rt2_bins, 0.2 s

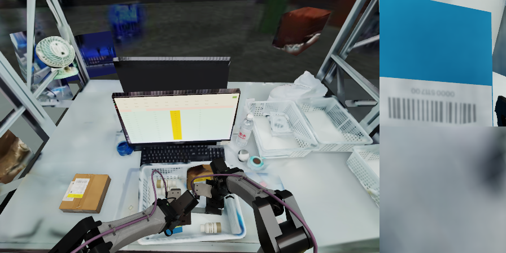R 268 -84 55, 1 35 -94, 100 -8 -2, 86. L 214 56 60, 37 2 -93, 3 -100 0, 82. Camera -55 -6 880, 68 0 -73, -1 -100 0

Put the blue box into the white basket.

0 129 119 155 128 127 128 9 128 133 157 128 127 127 1
